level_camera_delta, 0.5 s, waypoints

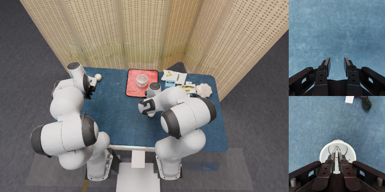R 80 1134 547, -1 100 0, 98 1 17, 7. L -377 998 584, 1 100 0, -5 0 -100, 28. Camera 1231, 2 86 51, 100 -2 0

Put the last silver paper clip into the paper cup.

R502521496500500499493 L500500500500500500501
